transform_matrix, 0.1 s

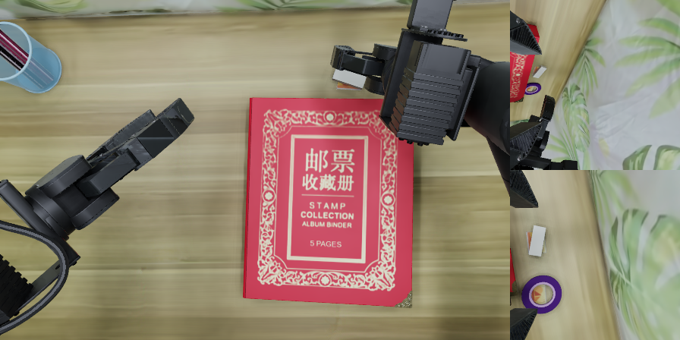R 501 -175 113, 40 -7 -91, -18 -98 -1, 108. L 398 106 261, 66 -60 -45, -2 -61 79, 80. Camera 308 -8 720, 6 4 -100, 0 -100 -4
right matrix: 0.896 -0.185 0.404 0.501 -0.172 -0.983 -0.069 -0.175 0.409 -0.007 -0.912 0.113; gripper: 0.108
left matrix: 0.747 -0.021 0.664 0.398 0.516 -0.612 -0.599 0.106 0.419 0.790 -0.447 0.261; gripper: 0.080

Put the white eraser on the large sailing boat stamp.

done
